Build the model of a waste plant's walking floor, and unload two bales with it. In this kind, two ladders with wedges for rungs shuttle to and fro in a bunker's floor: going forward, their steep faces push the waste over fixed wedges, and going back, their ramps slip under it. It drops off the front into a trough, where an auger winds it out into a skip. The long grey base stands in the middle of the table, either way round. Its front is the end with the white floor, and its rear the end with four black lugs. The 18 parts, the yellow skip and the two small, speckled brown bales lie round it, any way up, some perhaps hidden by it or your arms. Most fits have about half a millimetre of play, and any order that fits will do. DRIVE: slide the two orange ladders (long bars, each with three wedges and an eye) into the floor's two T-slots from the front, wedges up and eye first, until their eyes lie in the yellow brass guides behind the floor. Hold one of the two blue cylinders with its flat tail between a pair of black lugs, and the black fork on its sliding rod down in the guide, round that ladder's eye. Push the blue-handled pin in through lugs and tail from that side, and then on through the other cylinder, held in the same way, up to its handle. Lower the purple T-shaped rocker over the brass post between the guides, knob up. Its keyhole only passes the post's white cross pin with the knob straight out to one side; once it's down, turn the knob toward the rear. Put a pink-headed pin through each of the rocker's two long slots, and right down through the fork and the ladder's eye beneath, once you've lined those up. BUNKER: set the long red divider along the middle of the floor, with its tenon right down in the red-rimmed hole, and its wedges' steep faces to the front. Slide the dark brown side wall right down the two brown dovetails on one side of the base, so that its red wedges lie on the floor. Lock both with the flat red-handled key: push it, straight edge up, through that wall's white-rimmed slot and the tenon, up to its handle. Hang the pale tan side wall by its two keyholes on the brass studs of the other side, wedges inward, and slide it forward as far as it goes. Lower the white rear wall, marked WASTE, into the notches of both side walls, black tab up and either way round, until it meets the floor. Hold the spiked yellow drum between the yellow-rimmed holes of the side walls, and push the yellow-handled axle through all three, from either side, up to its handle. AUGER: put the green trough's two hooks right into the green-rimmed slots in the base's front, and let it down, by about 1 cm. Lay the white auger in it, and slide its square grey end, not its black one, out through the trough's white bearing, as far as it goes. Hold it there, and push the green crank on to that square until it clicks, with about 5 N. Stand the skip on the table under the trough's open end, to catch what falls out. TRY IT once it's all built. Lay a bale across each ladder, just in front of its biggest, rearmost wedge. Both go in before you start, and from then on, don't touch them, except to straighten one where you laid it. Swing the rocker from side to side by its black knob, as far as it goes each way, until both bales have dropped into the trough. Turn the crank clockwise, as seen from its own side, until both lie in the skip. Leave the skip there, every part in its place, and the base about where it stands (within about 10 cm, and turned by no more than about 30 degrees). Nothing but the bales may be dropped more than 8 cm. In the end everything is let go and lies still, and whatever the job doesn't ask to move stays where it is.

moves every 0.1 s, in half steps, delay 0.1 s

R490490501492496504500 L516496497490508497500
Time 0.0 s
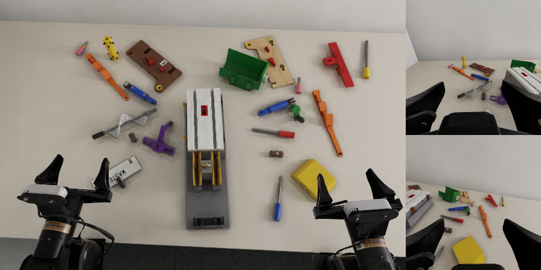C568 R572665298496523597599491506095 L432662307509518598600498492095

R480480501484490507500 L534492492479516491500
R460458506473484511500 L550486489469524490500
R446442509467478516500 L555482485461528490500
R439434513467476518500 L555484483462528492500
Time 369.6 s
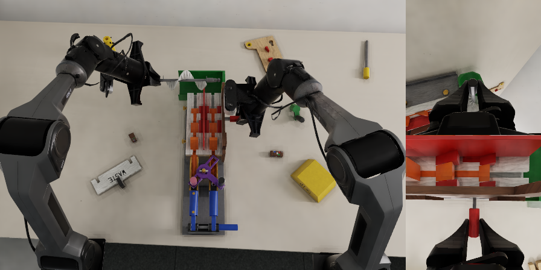C568 R521697344467595499502502600015 L465687370550584521502475597012

R482500499
R486500501
R486500501
R484500501
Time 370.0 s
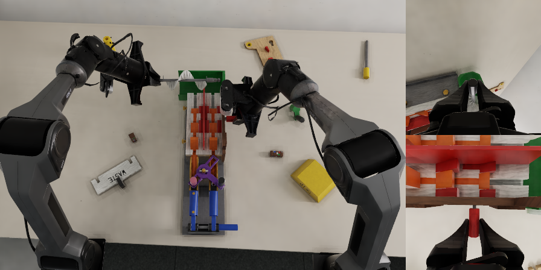C568 R519697344467594499501502600015 L465687370550584521502475597012

R486500499
R486500499
R490500499
R490500499
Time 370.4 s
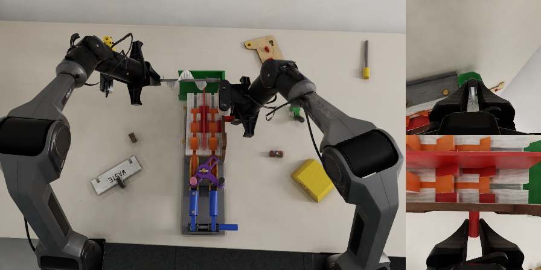C568 R518697345467594499501502600015 L465687370550584521502475597012

R490500501
R490500499
R490500499
R490500501
R492500500
R492500500
R492500500
R492500500
R492500500
R494500500
R494500500
R494500500
R494500500
R494500500
R494500500
R496498500
R496500500
R496500500
R496500500
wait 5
R500500500500500500514
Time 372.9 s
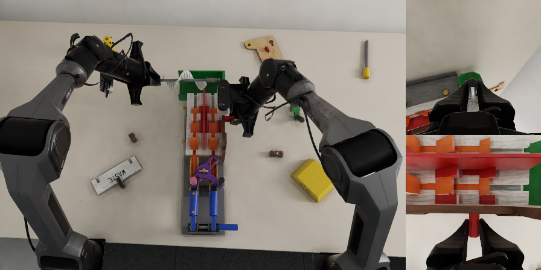C568 R518697344467594498502502600015 L465687370550584521502475597013

R502498500500500500514
R504498500500500500510
R522502503
R528502505
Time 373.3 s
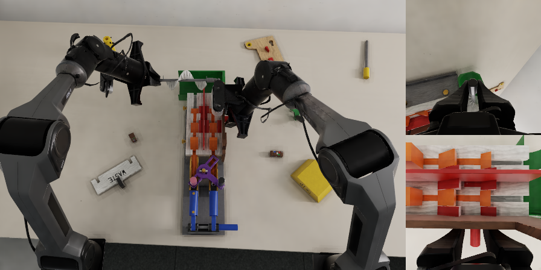C568 R514697344465594499502502600028 L465687370550584521502475597013

R528502505
R528502505
R526502503
R524502501
R518502501
R512502497
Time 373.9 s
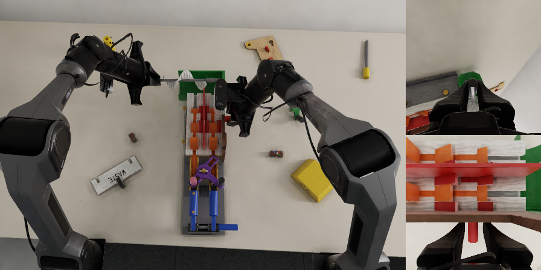C568 R516697345465594500503501600028 L465687370550584521502475597013

R506500496
R504500496
R502500496
hold
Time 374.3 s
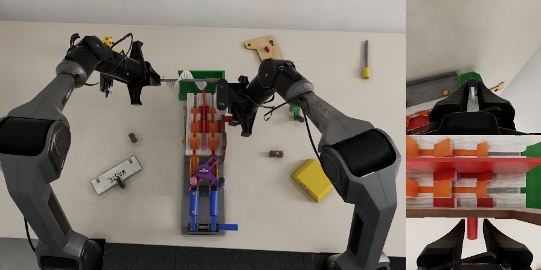C568 R517697345466594499502502600028 L465687370550584521502475597013

hold
hold
R508484500500500500509
R514470501500500500509
R518458503500500500505
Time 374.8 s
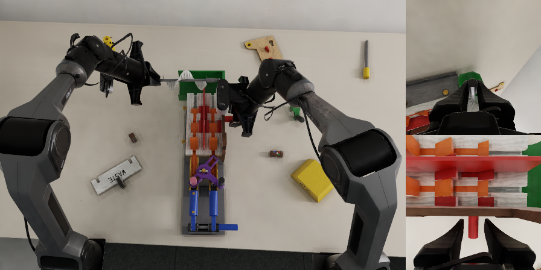C568 R517696345466594498502503600034 L465687370550584521502475597013

R518450505
R525446511502508498500
R533446514500518496500
R543458522498532494500
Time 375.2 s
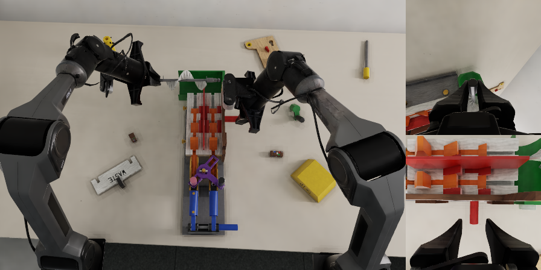C568 R521690345467594498503503600037 L465687370550584521502475597013

R551468525494542492500
R553480525494548492500
R553486525493550490500
R551490525493550490500
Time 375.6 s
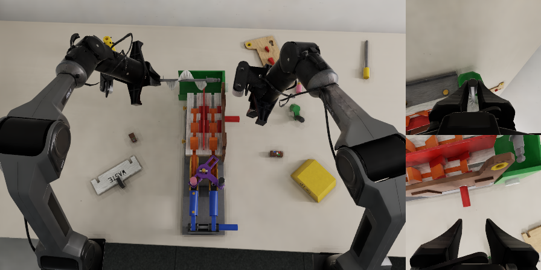C568 R530686348472596500524507597037 L465687370550584521502475597013

R551492523496550492500
R551492523496550492500
R551494523496552492500
R551496521496552492500
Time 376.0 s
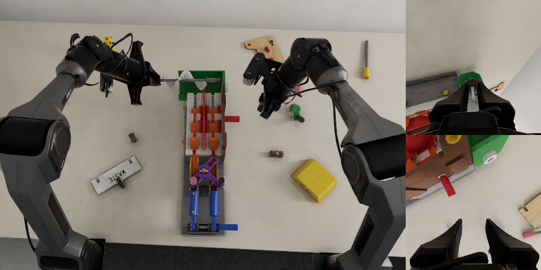C568 R538686350478598503550509586037 L465687370550584521502475597013

R553496521498552492500
R553498521498550492500
R553500521498550492500
R553502521500550492500
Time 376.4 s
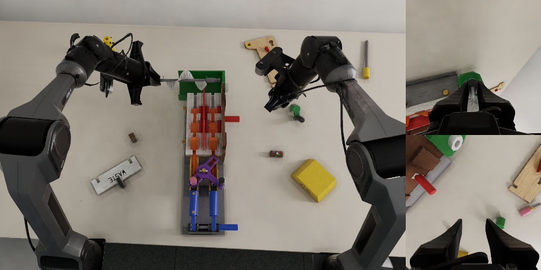C568 R547687352484599505572508569037 L465687370550584521502475597013

R553504521500552492500
R553508519500552492500
R553512517500552492500
R551520515498550492500
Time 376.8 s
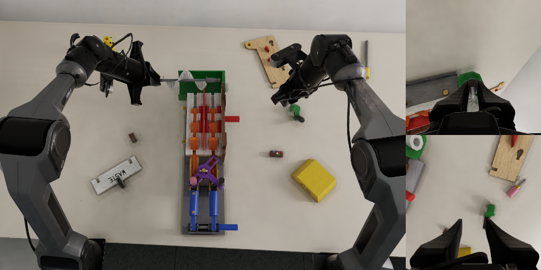C568 R555687354491599506588505547037 L465687370550584521502475597013

R547524516500544492500
R539526514500536494500
R525528513502524496500
R515530509500516498500
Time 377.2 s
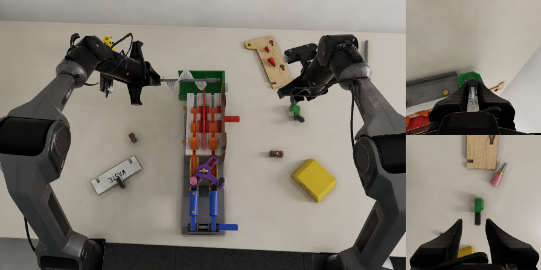C568 R562689355496600506597502526037 L465687370550584521502475597013

R508530508500510498500
R504528508500506498500
R506528508502506498500
R507528510502506500500
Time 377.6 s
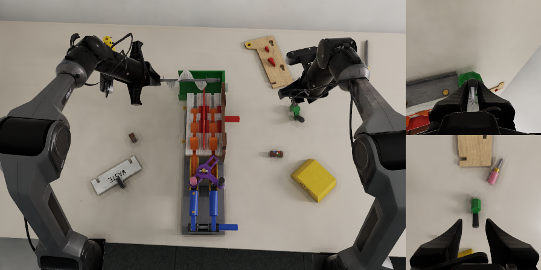C568 R564693355498600505598501522037 L465687370550584521502475597013

R506528508502506500500
R504520508
R500514508
R500510508
